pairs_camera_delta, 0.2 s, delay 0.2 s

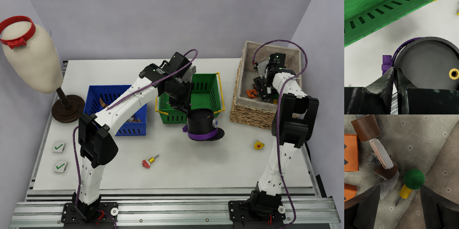R 453 -93 1093, 24 7 97, 90 -39 -20, 54. L 61 -17 893, 49 24 84, 85 8 -52, 5. Camera 941, 0 -53 -85

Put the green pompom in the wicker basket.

R: position x=+1 y=-1 z=+0 rotation rx=+0.2 ry=+0.2 rz=+0.0 grip=+1 | L: position x=+0 y=+0 z=+0 grip=-5
